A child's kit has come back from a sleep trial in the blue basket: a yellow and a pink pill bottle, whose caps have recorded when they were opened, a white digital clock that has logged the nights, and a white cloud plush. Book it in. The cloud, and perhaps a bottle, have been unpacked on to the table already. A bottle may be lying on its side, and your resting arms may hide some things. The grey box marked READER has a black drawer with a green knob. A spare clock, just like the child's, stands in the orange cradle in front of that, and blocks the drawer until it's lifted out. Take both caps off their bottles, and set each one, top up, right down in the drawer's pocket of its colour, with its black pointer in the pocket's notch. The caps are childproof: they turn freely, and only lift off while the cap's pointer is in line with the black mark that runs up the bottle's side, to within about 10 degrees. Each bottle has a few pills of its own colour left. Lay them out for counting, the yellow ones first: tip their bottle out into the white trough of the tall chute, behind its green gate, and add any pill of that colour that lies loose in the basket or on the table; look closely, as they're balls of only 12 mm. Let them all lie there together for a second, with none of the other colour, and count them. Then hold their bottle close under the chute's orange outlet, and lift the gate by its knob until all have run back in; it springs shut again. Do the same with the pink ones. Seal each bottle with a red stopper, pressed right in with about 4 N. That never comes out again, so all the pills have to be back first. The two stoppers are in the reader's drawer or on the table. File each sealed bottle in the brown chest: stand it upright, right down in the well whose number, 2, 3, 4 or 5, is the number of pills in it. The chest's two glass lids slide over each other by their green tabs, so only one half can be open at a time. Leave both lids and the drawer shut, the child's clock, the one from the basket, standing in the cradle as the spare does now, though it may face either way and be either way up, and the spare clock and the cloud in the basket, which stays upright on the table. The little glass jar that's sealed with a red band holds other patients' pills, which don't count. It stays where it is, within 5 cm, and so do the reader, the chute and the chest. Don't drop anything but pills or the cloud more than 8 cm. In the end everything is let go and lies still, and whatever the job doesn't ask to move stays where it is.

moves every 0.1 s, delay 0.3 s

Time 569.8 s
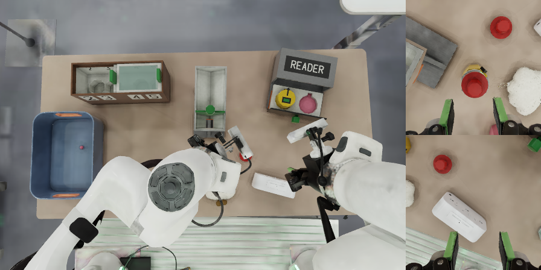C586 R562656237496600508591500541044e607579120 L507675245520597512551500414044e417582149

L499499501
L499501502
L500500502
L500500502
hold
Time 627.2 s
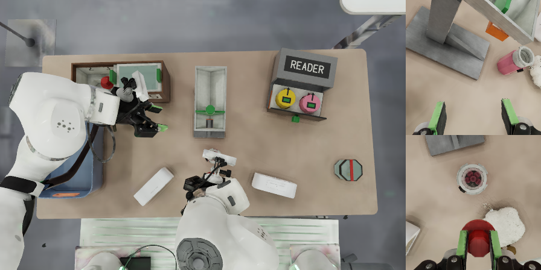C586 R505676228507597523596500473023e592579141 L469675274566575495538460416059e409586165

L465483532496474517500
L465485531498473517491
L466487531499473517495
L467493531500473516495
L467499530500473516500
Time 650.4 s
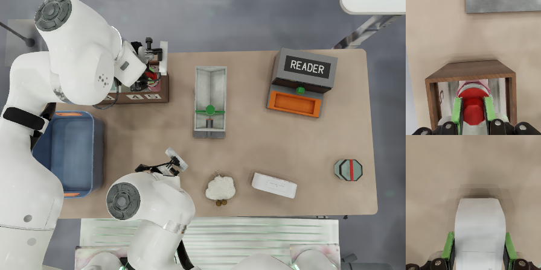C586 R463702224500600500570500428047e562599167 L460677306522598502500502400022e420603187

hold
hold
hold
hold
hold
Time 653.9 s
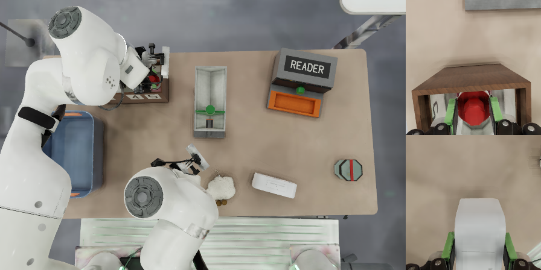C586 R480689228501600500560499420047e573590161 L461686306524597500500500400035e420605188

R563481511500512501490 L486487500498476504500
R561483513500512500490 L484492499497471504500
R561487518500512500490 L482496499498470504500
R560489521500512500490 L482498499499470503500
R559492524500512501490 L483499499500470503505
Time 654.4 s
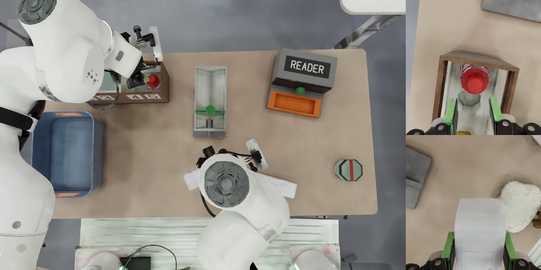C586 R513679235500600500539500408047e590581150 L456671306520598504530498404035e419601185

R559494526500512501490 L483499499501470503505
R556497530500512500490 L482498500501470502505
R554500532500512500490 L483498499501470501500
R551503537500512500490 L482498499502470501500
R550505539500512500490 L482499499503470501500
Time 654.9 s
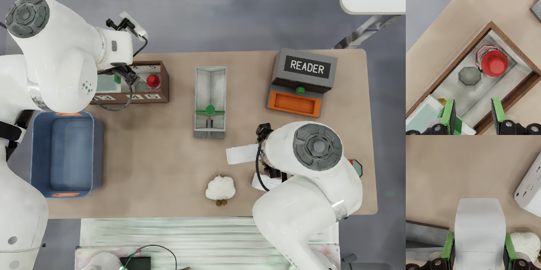C586 R545676250500600500515500401047e598579147 L446670307511599512577499437040e419597180

R549506541500511500490 L484503498503471500500
R548505540500511501490 L483507499503472499500
R545508538500511501490 L488518500502482500500
R542511537500510501490 L494527499501491501500
R524519527500505501490 L499519500501496500500
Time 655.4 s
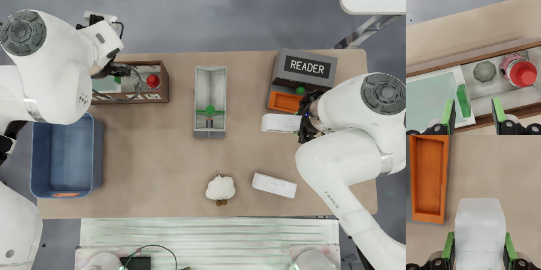C586 R573679270501600500492500400047e598582157 L437670306502598519599500489040e419594176

R511525519500502501490 L499505501
R501529512 L499495500
R502529513 L500498499
R502515508
R500500502
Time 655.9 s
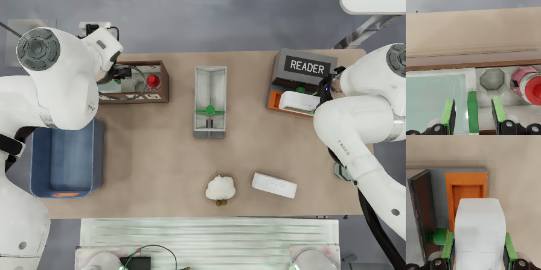C586 R588690285501600500479500402047e597587171 L435677306500598521600500502040e420593175

R499491498
R499495498
R500499499
R500498499
R500497499
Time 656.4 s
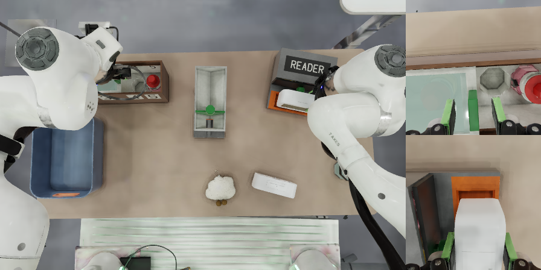C586 R589696288501600500479500402047e596590175 L435677306500598521600500502040e420593175

R500498499
hold
hold
hold
hold
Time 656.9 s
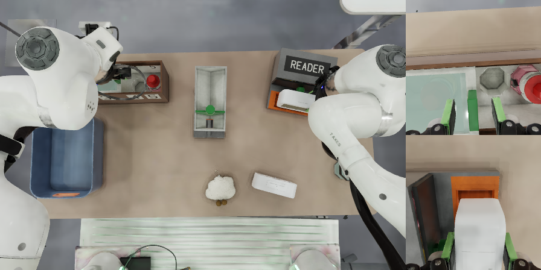C586 R589696288500600500479500402047e597590175 L435677306500598521600500502040e420593175

R500502502500499500490
R499504504
R500505504
R500506504
R500506502501499500490
R499505502
R500506501
R500507501
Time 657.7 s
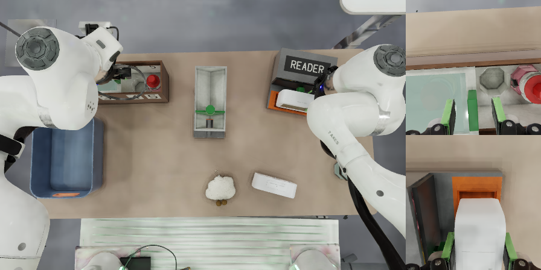C586 R589697288500600500481500402047e596590176 L435677306500598521600500502040e420593175

R500506502
R500507502
R500506501
R500506501
R500505501
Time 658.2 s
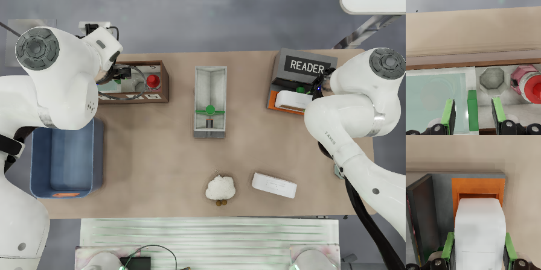C586 R588700289500600501481501402047e596591177 L435677306500598521600500502040e420593175

R500500500
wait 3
L511500500
L522500500
L528500500
L525501500
L523500501
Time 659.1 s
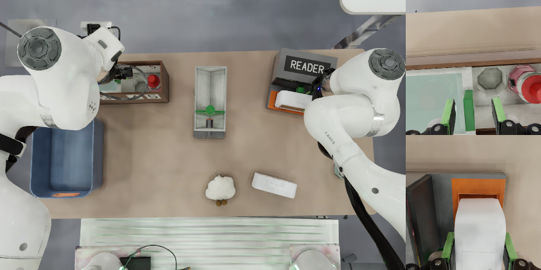C586 R588700289500600501481501402047e596591177 L438677306500598521600500502040e420594175

L525500501
L526500501
L525500500
L525499500
L523499500
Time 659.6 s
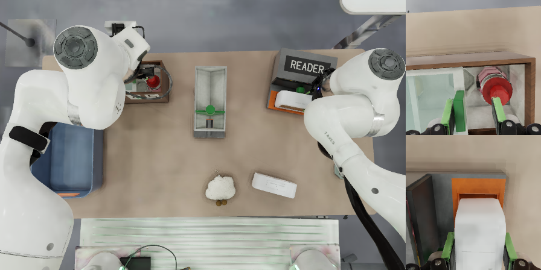C586 R588700289500600501481501402047e596591177 L452677307500598521600500502040e425596177

L514500501
L510500501
L510500501
L513499500
L510500500
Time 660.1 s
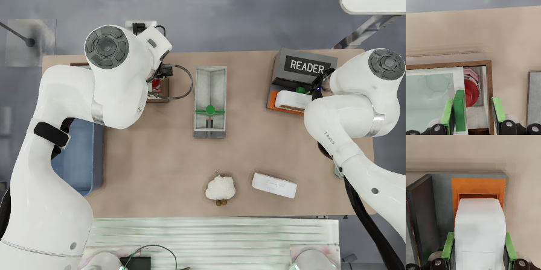C586 R588701289500600501481501402047e596591177 L463677307500598521600500502040e429599178

L506500500
L506500500
L507500500
L508500500
L506500501
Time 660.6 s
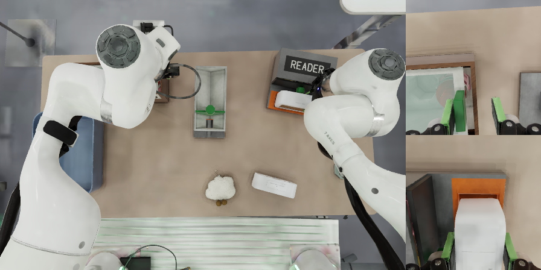C586 R588701289500600501481501402047e596591177 L468677307500598521600500502040e431601179

L505499501
L504499501
L504500500
L503500500
L503500500
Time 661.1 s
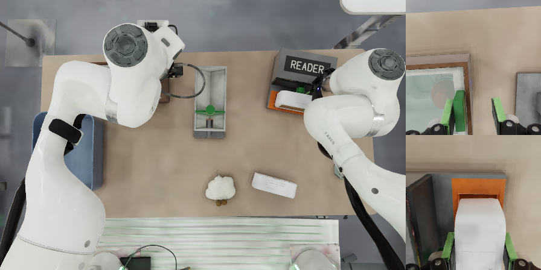C586 R588701289500600501481501402047e596591177 L470677307499598521600500502041e431602180

L503500500
L503500500
L503500500
R500500500500500500514 L500484496
R500500500500500500514 L497468492
R500499500500500500514 L499462467
R500499500500500500510 L501472446499499501500
R502481499 L511486435499495500500
R504464499 L516488440500492499500
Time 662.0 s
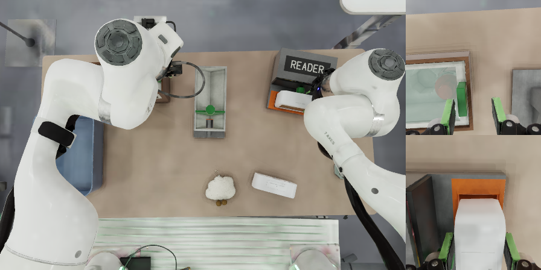C586 R589701289500600501481501402056e596591176 L470669304500598521600499502041e430599176

R523453491499503500500 L525492445499489498508
R540457485499505500500 L533496447498486498508
R553463482499505500500 L539499451497483498509
R551463481499505501500 L542500454497481498500
R544467483499504501500 L542500455498481498506
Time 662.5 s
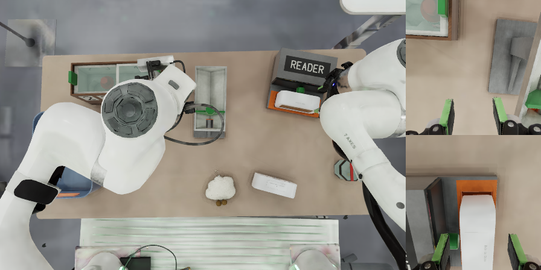C586 R595686287500600501478501402062e599587171 L481660273500598518599497516046e421585158

R539472487500503500500 L542500455498481498500
R519486494 L542499455497481498506
R503496498 L542499456497481498500
R496502501 L544500457497481499507
L545502457497481499500
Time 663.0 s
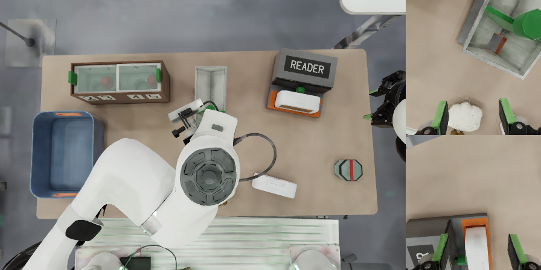C586 R619669279500600501470501405062e605583161 L505660248500599513587494549056e424584152

L548508462497480499507
L549513467497479499500
L552525477496479499500
L553531485496480499500
L550537495497480500500
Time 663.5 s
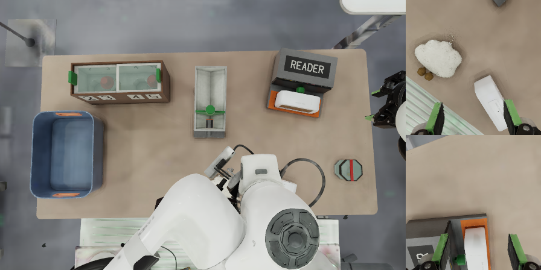C586 R619669279500600500470500405062e605582161 L530663225500600507562495578066e434588151

L548539498497481500500
L532538500498488500500
L517536502499494500500
L504517502500497500500
L501502501
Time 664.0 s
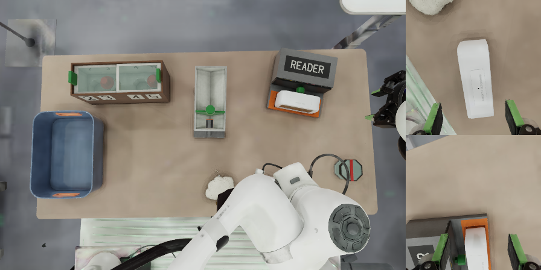C586 R619669279500600500470500405062e605582161 L557682219500600501531499595068e453602156

L499496501
L497499501
L498500501
hold
hold
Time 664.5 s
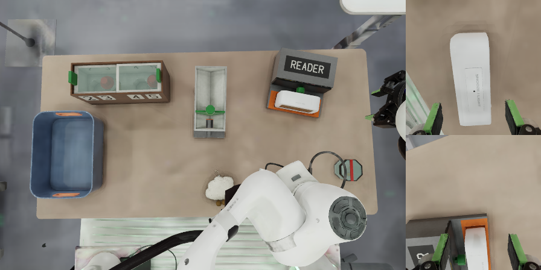C586 R619669279500600500470500405062e605582161 L560689219500600500527500596068e458607157

hold
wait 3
L500509500
L500518499500499500500
L501521500
L501517500
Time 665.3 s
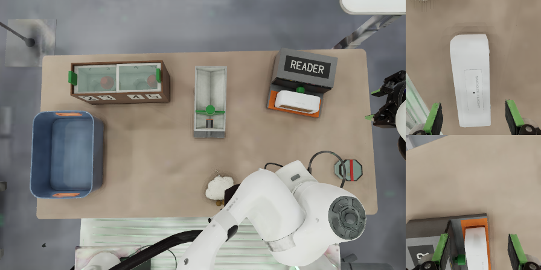C586 R619669279500600500470500405062e605582161 L559689219499600500527500596068e457607158

L501511500
L501507500
L501506500
L501506500
L501508500
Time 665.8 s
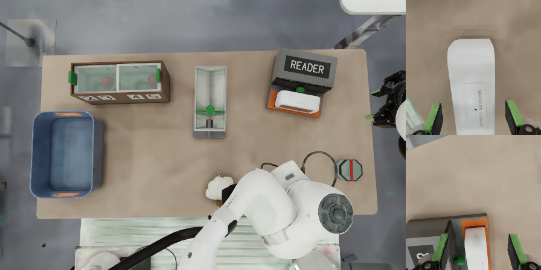C586 R619669279500600500470500405062e605582161 L559697219499600500526500596068e458608158

L501508500
L501508500
L501506500
L502504500499500499460
L502502500499500499460
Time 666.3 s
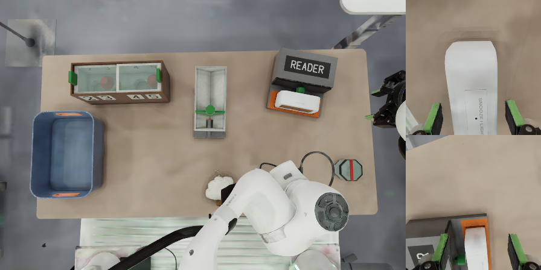C586 R619669279500600500470500405062e605582161 L559700219499600500526500597068e459609158

L501501500500500500460
L501501500500500500460
L501501500500500500460
L500501501500500500460
L500501501500500500460
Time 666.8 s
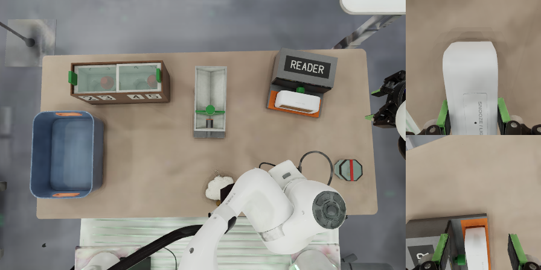C586 R619669279500600500470500405062e605582161 L559702219500600500526500597047e459609158

L496483501
L492466501
L474448500
L458446501
L446454502
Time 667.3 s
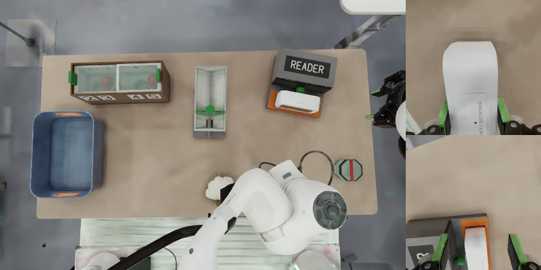C586 R619669279500600500470500405062e605582161 L559698219500600500526500597047e457607157

L445459502
L441468502
L437475502
L433487503
L433494503
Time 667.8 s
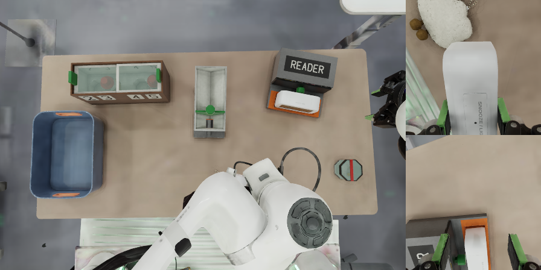C586 R619669279500600500470500405062e605582161 L536673221500600500526500597047e438591152

L433499503
L433499502
L432499502
L432499503
L433500503
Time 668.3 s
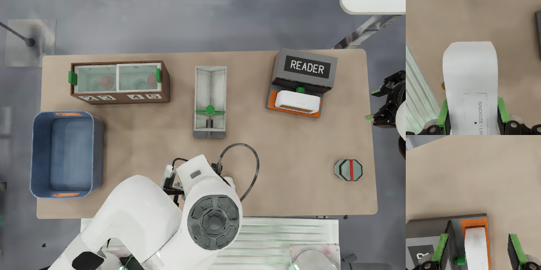C586 R619669279500600500470500405062e605582161 L501668223499600499526501597047e413580144

L434500503
L433500502
L433499503
L433499502
L433499503
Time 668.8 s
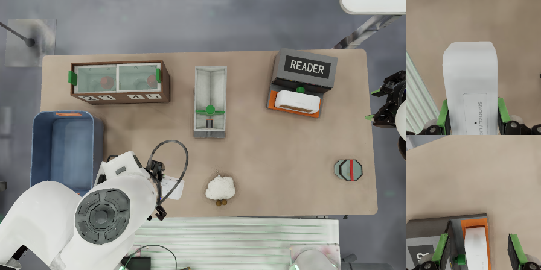C586 R619669279500600500470500405062e605582161 L465668225500600500525500597047e391579133

L433500502
L433500503
L434500502
L434499503
L434499503
